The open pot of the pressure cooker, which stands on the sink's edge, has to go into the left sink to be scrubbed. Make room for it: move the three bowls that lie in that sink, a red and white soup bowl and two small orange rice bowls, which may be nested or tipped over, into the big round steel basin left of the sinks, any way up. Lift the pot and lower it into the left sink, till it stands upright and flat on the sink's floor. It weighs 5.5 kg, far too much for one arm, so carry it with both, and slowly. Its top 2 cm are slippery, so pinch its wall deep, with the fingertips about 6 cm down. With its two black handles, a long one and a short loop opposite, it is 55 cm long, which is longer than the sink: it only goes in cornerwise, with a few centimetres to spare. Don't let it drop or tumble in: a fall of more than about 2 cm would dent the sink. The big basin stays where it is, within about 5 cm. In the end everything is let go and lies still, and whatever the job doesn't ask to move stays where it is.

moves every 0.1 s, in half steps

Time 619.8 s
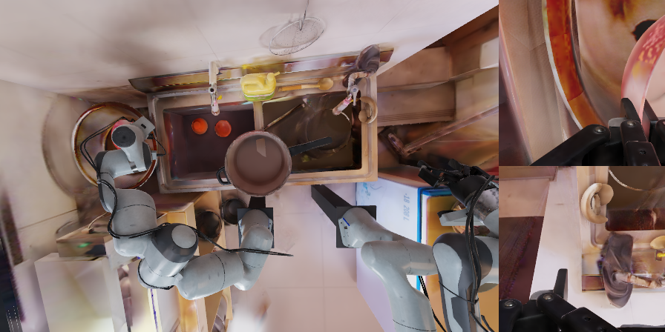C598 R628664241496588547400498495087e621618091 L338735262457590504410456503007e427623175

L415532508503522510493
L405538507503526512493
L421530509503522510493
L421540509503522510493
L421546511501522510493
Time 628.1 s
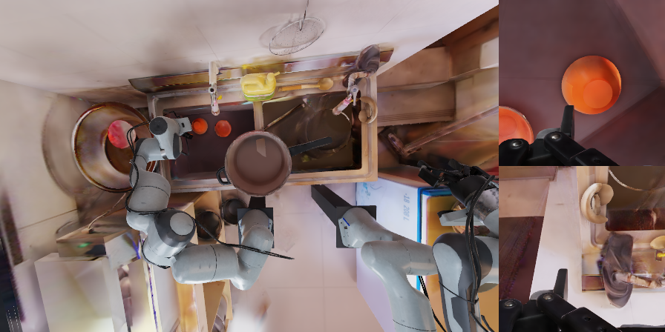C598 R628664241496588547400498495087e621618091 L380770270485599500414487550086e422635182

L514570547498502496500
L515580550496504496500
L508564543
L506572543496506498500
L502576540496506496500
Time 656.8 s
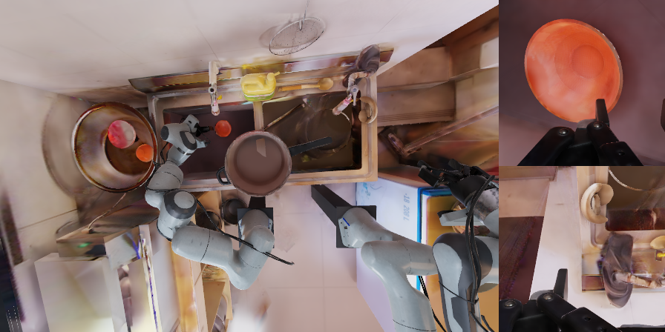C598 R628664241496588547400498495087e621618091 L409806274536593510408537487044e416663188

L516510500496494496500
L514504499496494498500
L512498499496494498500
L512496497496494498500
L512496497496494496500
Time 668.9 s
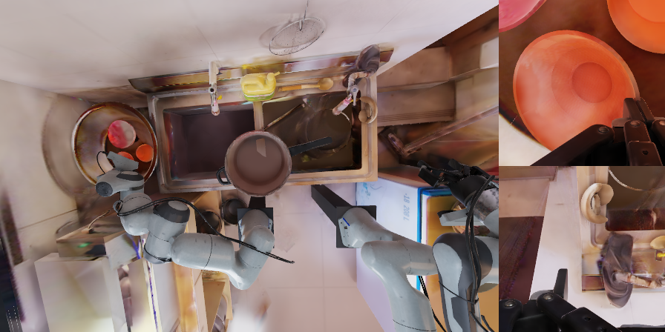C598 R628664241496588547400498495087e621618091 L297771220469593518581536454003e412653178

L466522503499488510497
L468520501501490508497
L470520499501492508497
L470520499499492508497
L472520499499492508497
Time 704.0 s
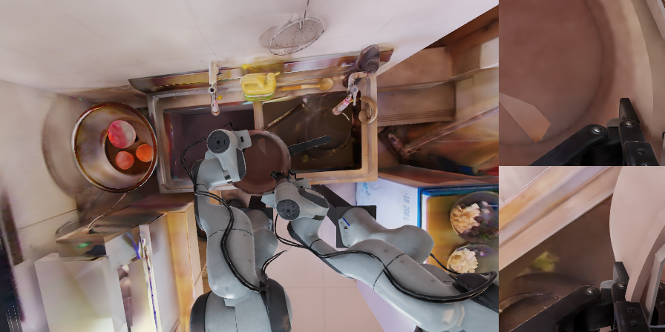C598 R519730215505599514414497551007e599595163 L458731251497600496414500550009e483593162

R496490504 L498496502
R496490504 L498496502
R496490504 L498496502
R496490504 L498496502
R496490504 L498496502
R496490504 L498496502
R496490504 L498496502
R496490504 L498496502
R496490504 L498496502
R496490504 L498496502
R496490504 L498496502
R496490504 L498496502
R496490504 L498496502
R496490504 L498496502
R496490504 L498496502
R496490504 L498496502
R496490504 L498496502
R496490504 L498496502
R496490504 L498496502
R496490504 L498496502
R496490504 L498496502
R496490504 L498496502
R496490504 L498496502
R496490504 L498496502
R496490504 L498496502
R496490504 L498496502
R496490504 L498496502
R496490504 L498496502
R496490504 L498496502
R496490504 L498496502
R496490504 L498496502
R496490504 L498496502
R496490504 L498496502
R496490504 L498496502
R496490504 L498496502
R496490504 L498496502
R496490504 L498496502
R496490504 L498494502
R496488504 L498494502
R496486504 L498492502
R496484504 L498490502
R496482504 L498488502
R496482504 L498488502
R496480504 L498486502
R496478504 L498484502
R496476504 L498482502
R496474504 L498482502
R496474504 L498480502
R496472504 L498478502
R496470504 L498476502
R496468504 L498476502
R494466503 L498474502
R494466503 L498472502
R494464503 L498472502
R500500500 L500500500
hold
R500510500
R500520500
R500530500
R502540500
R500520500e487504509
R500486500e509498495
R500468500e519494488
R500468500e519494488
R500468500
R500468500
R500468500
R500468500
R500468500
R500468500
R500468500
R500468500
R500468500
R500468500
R500468500
R500468500
R500468500
R500468500 L500490500e507498495
R500468500 L500474500e519498486
R500468500 L500466500e526496480
R500468500 L500466500e526496480
R500468500 L500466500
R500468500 L500466500
R500468500 L500466500
R500468500 L500468500
R500468500 L498470500
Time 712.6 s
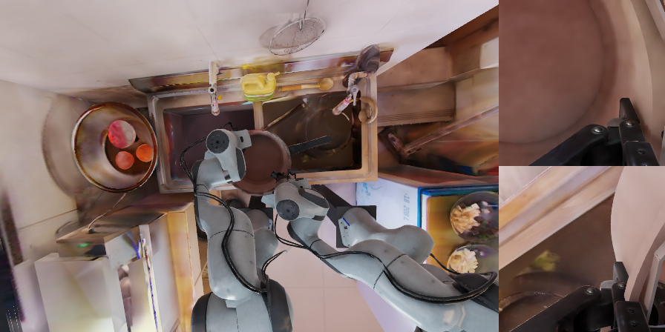C598 R519730215505599514414497550007e599595163 L459730251498600496414500550008e484593162

R500468502 L498472500
R500468502 L498472500
R500470502 L498474500
R502472500 L500480500
R504476500 L500486498
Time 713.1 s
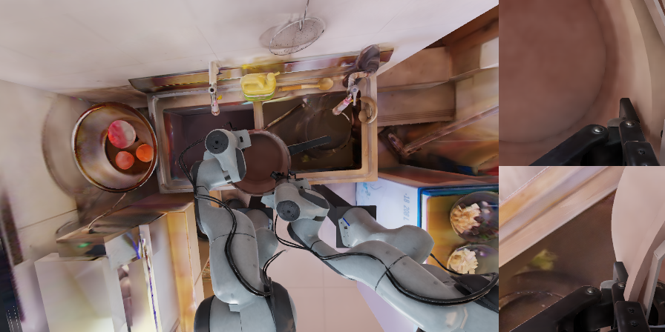C598 R518729216504599515413496550007e600594162 L458727251497600496414500551008e486593160

R504478500 L502490498
R504478500 L502492498
R504478500 L502492498
R504478500 L502492498
R504478500 L502492498
R504478500 L502492498
R504478500e513496491 L502492500e506500497
R504476500e513496491 L502492500
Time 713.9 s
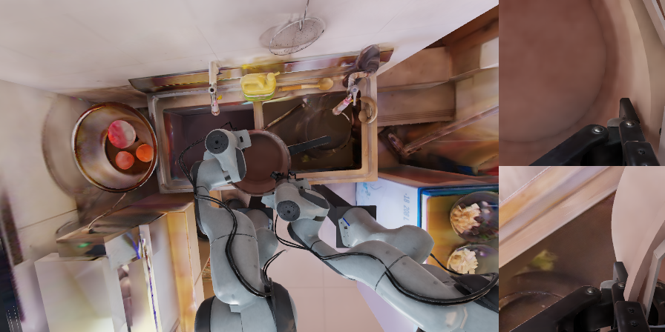C598 R518729215504599515413496550007e600594162 L458727251497600496414500551008e486593160

R504476500 L500492500
R504476500 L500492500
R504476500 L500492500
R504476500 L500492500
R504476500 L500494500
R504478500 L500494500
R504478500 L500494500
R504478500 L502494500
R504474500 L500492500
R504472500 L500490500
R504468500 L500488500
R504464500 L500486500
R502460500 L500482500
R502458502 L498482500
R500454502 L496480500
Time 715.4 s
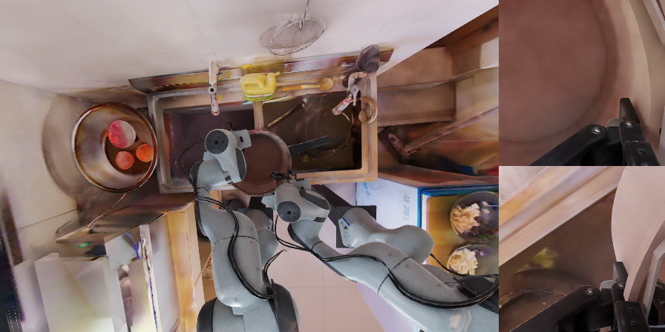C598 R519728215504599515413496550007e601594162 L459726251498600496414500551008e487593159

R498452502 L494478499
R494450501 L490476499
R492448503498500500493 L488476499500498502492
R487446505 L482476498
R485446507 L480476498
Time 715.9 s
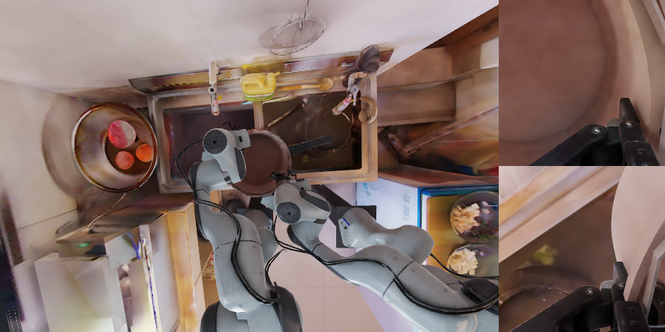C598 R518724216504599514413497550007e602594161 L458722251497600496414500550009e489593158

R479446508500498500493 L474476500500496500492
R475448510 L470476499
R471452511500498500493 L464480499500494500492
R467454511498496500493 L460484500500494500492
R461460512 L454488500500494500492
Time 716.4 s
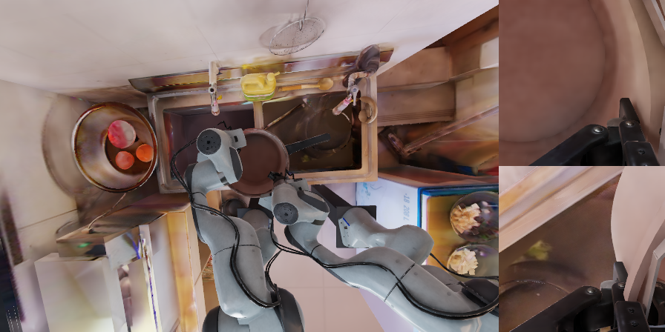C598 R515720217504599515412497548007e602594161 L454719251498600496412500548009e490592156

R456466516498496500493 L448492501500494500492
R450470517498496500493 L442496503500492500492
R446474519498496500493 L437500504500492502492
R442478519498496500493 L435502506498492502492
R442480521498496500493 L433504506498494502492
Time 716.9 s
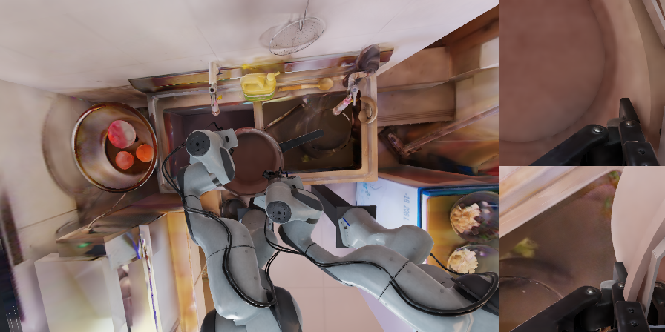C598 R509719219503599515410496544007e599594162 L447717250498600497410499545009e489592156

R440480520498496500493 L433508508498494500492
R500500500500500500493 L500500500500500500492
R500500500 L500500500
R516500496 L518500502
R525500492 L528500501
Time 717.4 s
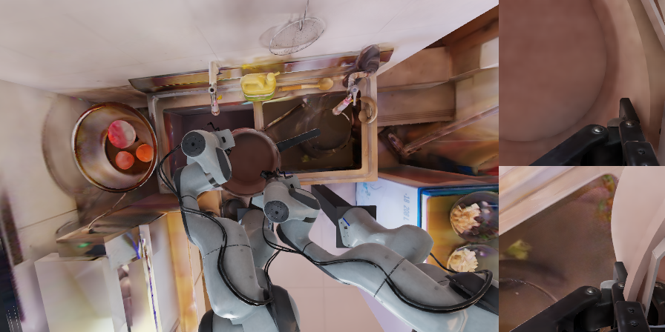C598 R508720219503599515410496543007e598595163 L445718250498600496410500544008e488592157

R533498489 L534500501
R537498487 L538498500
R538496485 L540496500
R538494483 L540492500
R538492483 L538492502502494502492
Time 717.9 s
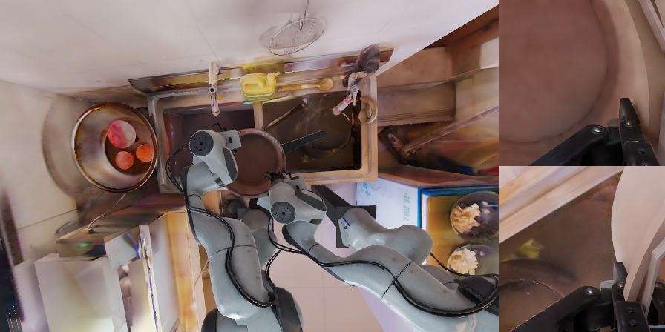C598 R514720217503599515410496544007e601594161 L452719249499600495412501547009e490592156

R536492483 L538490504502494502492
R536492481 L538490504502492502492
R536490481 L536490503502492502492
R536490479 L536490505502490502492
R536490479 L536488505502490502492
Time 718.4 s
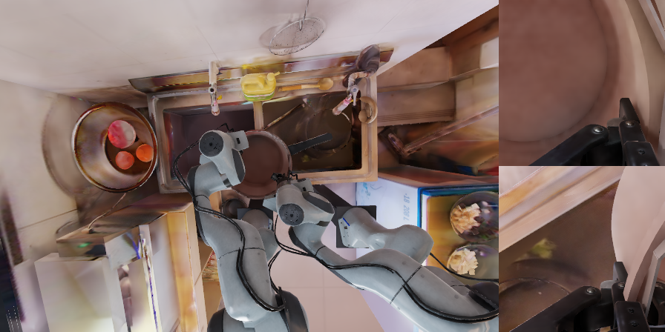C598 R519721216503599514411497545008e606593159 L458719249498600495412501548009e493592155

R526490482 L526488506502490502492
R517488486 L515488509504488502492
R509488489 L505488511504488502492
R503488492502494500492 L499488510504486502492
R501488492502494500492 L497488512504486502492
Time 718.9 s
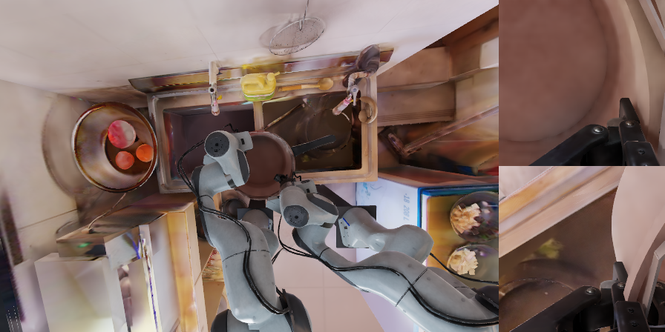C598 R522721215503599514411497545008e608592158 L461719248498600495413501549009e494592154

R501488494 L497488512504486500492
R501488494 L497488512504488500492
R500486496500498498492e509498493 L497488512504488500492
R502478498497504494492e502500496 L497488512504488500492
R502474500495506491492e498500498 L497488512504488500492
R500474500495506491492e498500498 L497488512504488502492
R498478500497506494492 L497488512504488502492
R498482500497506494492 L495488512504488502492
R498484500496504496492 L495490510504488502492
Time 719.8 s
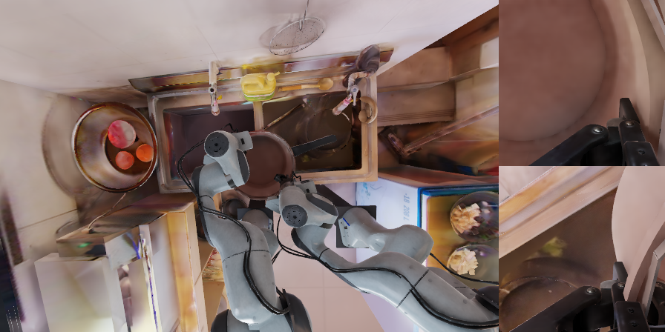C598 R522719215505599514411498546008e608592158 L461719248499600495412501548009e494592153

R498484500496504496492 L495490510504488502492
R498484500496504496492 L495490510504488502492
R498484500496504496492 L495490510504488502492
R498484500496504496492 L495490510504488502492
R498484500496504496492 L495490510504488502492
R498484500496504496492 L495490510504488502492
R498484500496504496492 L495490510504488502492
R498484500496504496492 L495490510504488502492
R498484500496504496492 L495490510504488502492
R498484500496504496492 L495490510504488502492
R498484500496504496492 L495490508502492500492e500500500
R498484500496504496492 L498494502498496496492e494500501
R498484500496504496492 L498494498497500494492e492500503
R498484500496504496492 L498494498497500494492e492500503
R498484502496504496492 L498494500
R500484502498504496492 L500494502
R500484504498504496492 L500494504
R500484504498504496492 L500494504
R500484504498504496492 L500494504
R500484504498504496492 L500494504
R500484504498504496492 L500494504
R500484504498504496492 L500494504
R500484504498504496492 L500494504
R500484504498504496492 L500494504
R500484504498504496492 L500494504
R500484504498504496492 L500494504
R500484504498504496492 L500494504
R497484506 L498494504
R495484506498502496492 L494494503
R491484507 L492494503
R489484507 L488494503
R485486509498500496492 L484494504498496496492
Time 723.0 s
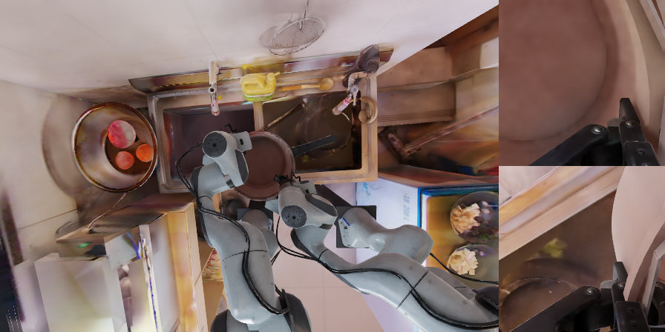C598 R522719214505599513411499546008e608592158 L461719248500600494413503549009e494592153

R483486510 L479494506
R479488514 L475496506
R477488514498498496492 L471496507
R472488515 L469496507498494498492
R470490517 L465498509498494498492
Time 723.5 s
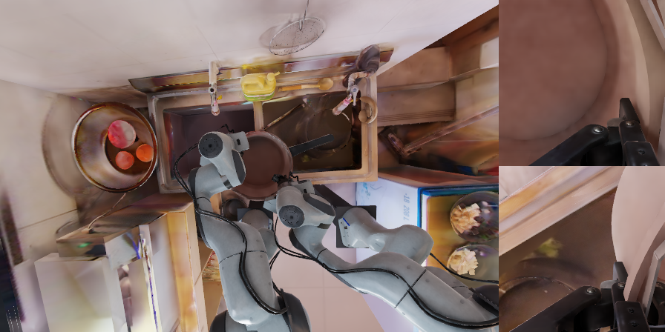C598 R520719215505599514411498545008e607593158 L458718247500600495412503547009e493592154

R468490519496498496492 L463498509498494498492
R466490519 L461500508496494498492
R462492519496498496492 L457502510496494498492
R460494518 L455502510496496498492
R458494518496498496492 L453502510496496498492
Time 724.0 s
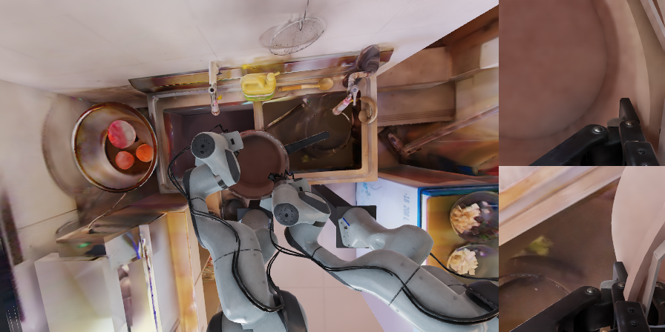C598 R516718216505599514410499543008e604593160 L453718248501600495411503545009e492592155

R456494518 L451504509496494498492
R456496520496498496492 L449504507496494500492
R454496520496498496492 L449504509496494500492
R454496520496498496492 L449504509496494500492
R454496520496498496492 L449504509496494500492
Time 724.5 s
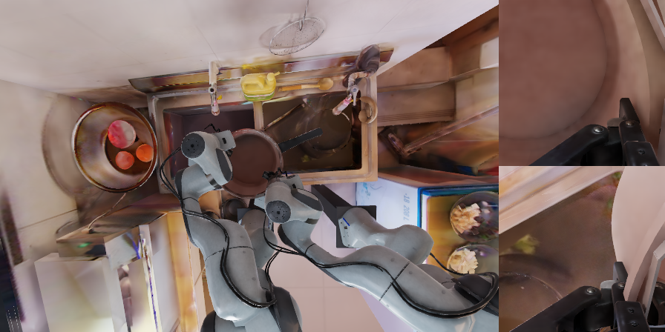C598 R510718218505599514408498540008e600594162 L447717248501600495410503543009e489592156

R456496518496498496492 L451506507496494498492
R456498518496498496492 L451506507496494498492
R456498518496498496492 L451506507496494498492
R456498518496498496492 L451506507496496500492
R456498518496498496492 L451506507496496500492
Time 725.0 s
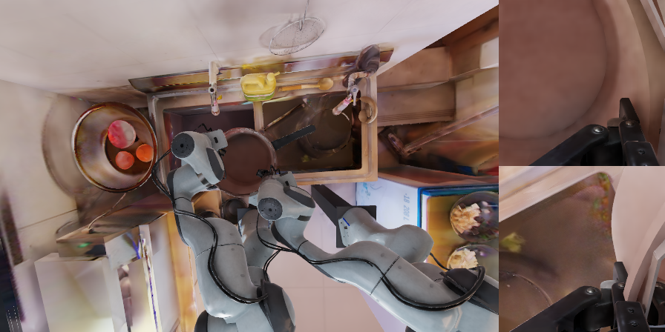C598 R504718221504599515407498537008e595596164 L440717248501600496408503540009e485592158

R456498518496498496492 L451506507496496500492
R456498518496498496492 L451506507496494498492
R456498518496498496492 L451506507496494498492
R456498518496498496492 L451506507494494497492
R456500518496498496492 L453506508494496499492
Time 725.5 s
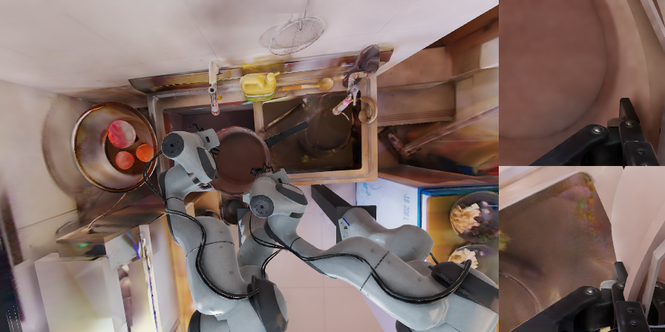C598 R497718223504599515406498535007e590598167 L433717249501600496407503537009e481593159

R458500518494498495492 L453508508494496499492
R458500518494496495492 L453508508494494499492
R458500518494496495492 L453508506494494497492
R458500518494496495493 L453508506494494499492
R458502518496496496492 L453508506494494499492
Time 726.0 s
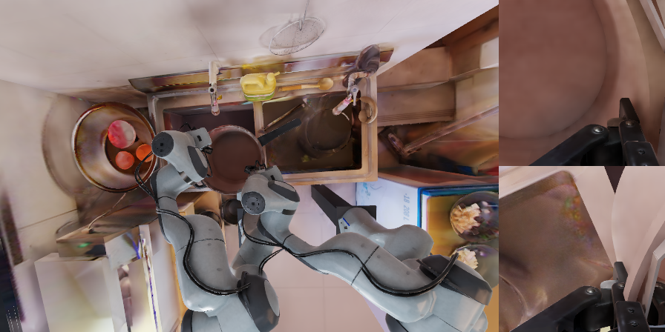C598 R492717225504599515405498533007e586600169 L427717249502600496406503535009e478593161

R458502516496496496492 L453508506494494499492
R460502516494496495493 L453510506494494499492
R460502518494496495493 L455510504494494499492
R460502518494496495492 L455510506494492499492
R460504518494496495492 L455510506494492499492
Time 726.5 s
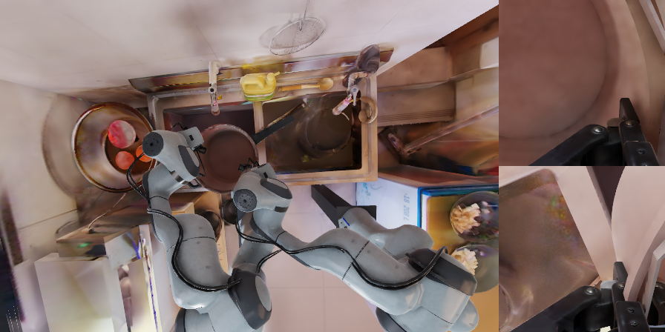C598 R485717227503599515404498530007e582603171 L419717249502600496405503532009e473594162

R460504518494496495492 L455510506494492499492
R460504518494496495492 L455510506494492499492
R460504518494496495492 L455510506494494499492
R460506516494496495492 L455512506494494499492
R460506516494496495493 L455512506494494499492
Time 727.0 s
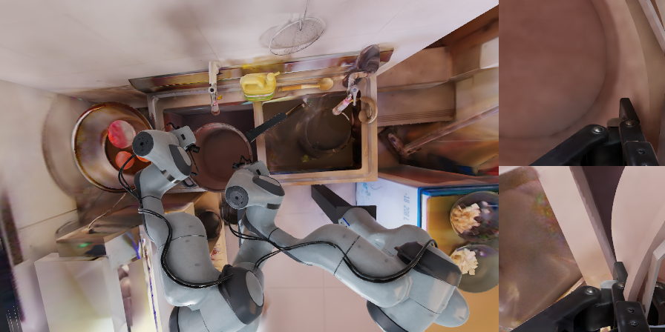C598 R479717230503599515404498527007e578606173 L412717250502600496405503530009e469595163

R460506518494496495492 L455512506494492499492
R460506518494496495492 L455512506494492499492
R462508519494496495492 L455512506494492499492
R462508519494496495493 L457514506494492499492
R462508519494496495492 L457514506494492499492
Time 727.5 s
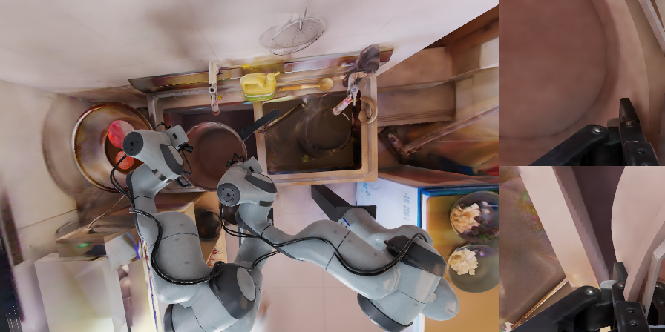C598 R473717232502599515403498524007e573609175 L406716250502600496404503527009e465596165

R462510519494496495492 L457514506494492499492
R462510519494496495492 L457514506494492499492
R462510519494496495492 L457516506494492499492
R462510519494496495492 L457516506494492499492
R462510519494496495492 L457516506494492499492
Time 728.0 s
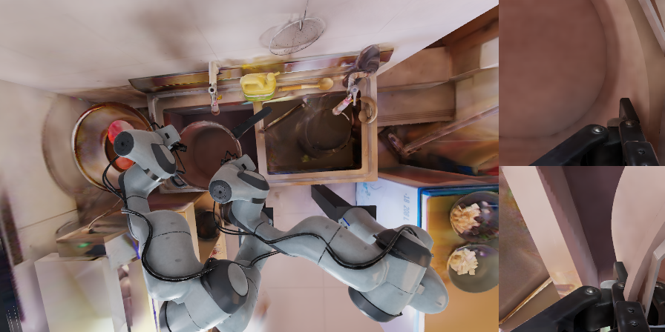C598 R467716234502599516402498521007e569613177 L399716250502600496403503524009e461597166

R462510519494496495492 L457516506494492499492
R462512519494496495493 L457516506494492499492
R462512519494496495492 L457518508494492499492
R462512521494496495492 L457518508494492499492
R462514521494496495492 L457518508494492499492
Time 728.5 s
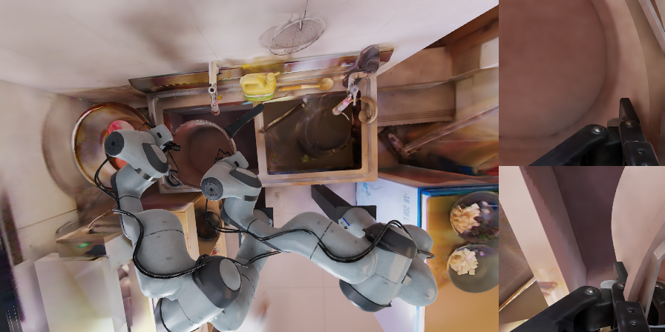C598 R460716236501599516402498518007e565618179 L392716250503600496402503522009e458599167

R464514521494496495492 L457518508494492499492
R464514521494496495492 L459518508494492499492
R464516521494496495492 L459520508494492499492
R464516521494496495492 L459522506494492499492
R464520521494496495492 L459524506494492499492
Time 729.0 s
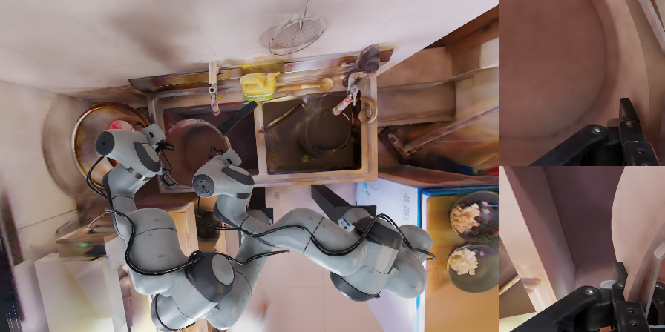C598 R454716238501599516401498516007e561623180 L386716250503600496402503519009e454601168

R464524521494496495493 L459528506494492499492
R466528521494496495492 L461532508494492499492
R470532521494496495492 L465536509494492499492
R474536520494496495492 L469540509494494499492
R478538518494498495492 L475542508494494499492
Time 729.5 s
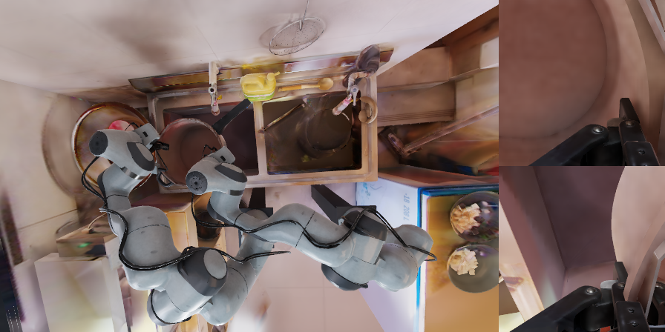C598 R448718239501599516401498513007e557630182 L380718250503600496401503516009e450603169

R484540517494498495492 L479544508494494499492
R489540515494498495492 L483544508496494500492
R493542515496498496493 L487544509496494500492
R495542516496500496492 L491544509496496500492
R497540514496500496492 L493542511
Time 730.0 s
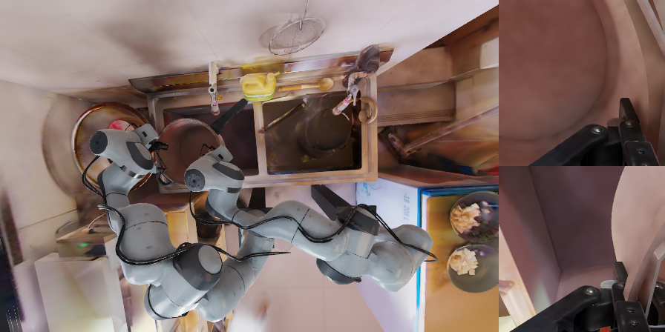C598 R446721240501599515401499512007e554634183 L377721250504600495401504516009e447605170

R499540514 L495540512
R501538514 L497538512
R501536514 L497536512
R501534514 L497534510
R501534514 L497532510
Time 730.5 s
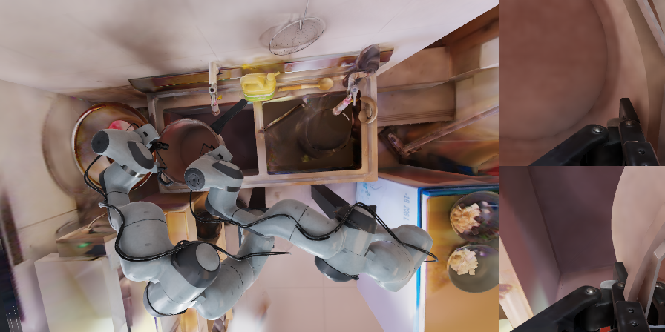C598 R446723240501599515401499512007e554636183 L377724250504600495401505516009e445606171

R503532514 L499530512
R503530514 L499528512
R503528514 L499526512
R503526514 L499524512
R503526514 L499524512
R503526514 L499524512
R503526514 L499524512
R503526514 L499524512
R505526515 L499526512
R505526515 L499526512
R505526515 L501526512
R505526515 L501526512
R505526515 L501526512
R505530515 L501528512
R505532515 L501530512
R505536515 L501534512
R505538515 L501536512
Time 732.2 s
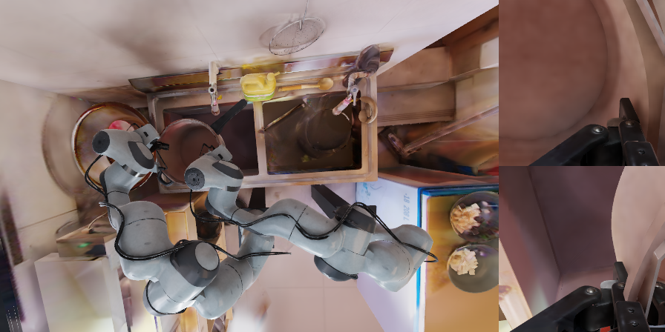C598 R446724240501599515401499512007e553636183 L377725250504600495401505516009e445606171

R505542515 L501540512
R505544515 L501542512498494502492
R505546515 L501544512498494502492
R505548515 L501546512498494502492
R507552515 L503548512498494502492
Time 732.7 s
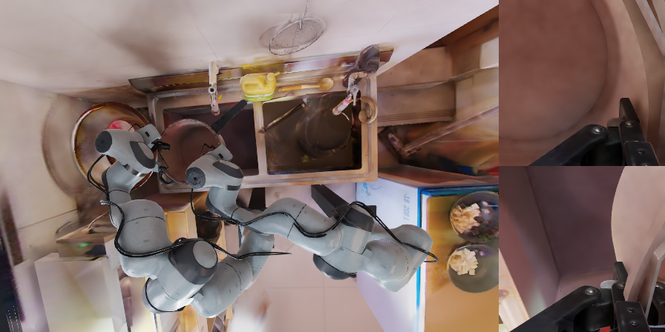C598 R445727240501599515401499512007e553637183 L377727250504600495401505516009e443607172

R507554515 L503552512500494502492
R509556515 L505554515500494502492
R509558515 L505556515500494502492
R511560515 L507560515500494502492
R513562513 L507562513
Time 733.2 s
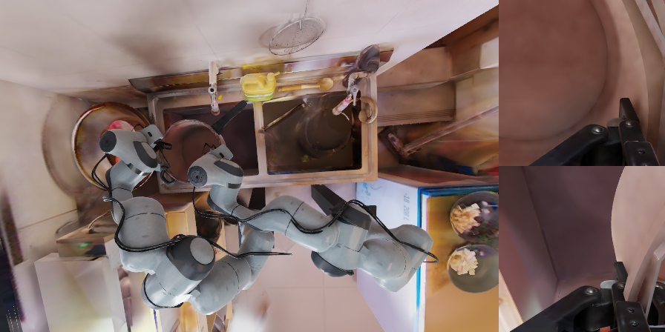C598 R445732240501599514401499511007e552640184 L376733250504600494401505516009e441609173

R513564513 L509562513
R513566513 L509564513
R515566511 L509564513
R515566511 L511564513
R517566512 L511564513
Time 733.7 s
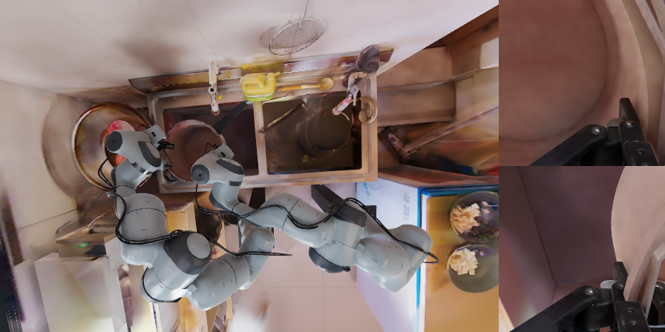C598 R445738241501599514401499511007e551642185 L376739250504600494401505516009e439612174

R517566512 L513564513
R517566512 L513564513
R517566510 L513564513
R517566510 L513564513
R517566510 L513564513
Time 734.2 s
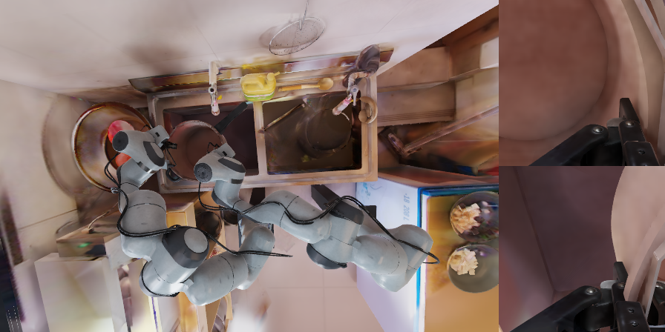C598 R445746241501599514401499511007e550646185 L376746250504600494401505515009e436615176

R519566510 L513564513
R519566510 L513564513
R519564510 L513564513
R519564510 L513564515
R519562510498504496492 L513562515
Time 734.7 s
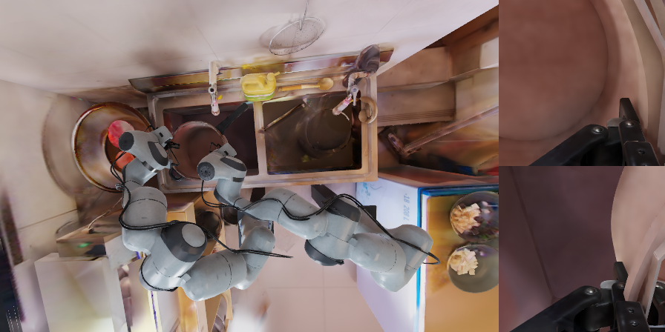C598 R445752241500599514401499510008e549649186 L376753250505600494401505515009e434618178

R517562510498504496492 L513560515
R517558510498504496492 L513558515
R517556510498504496492 L510556517
R517554510498504496492 L510552517
R517552512498504496492 L510550519
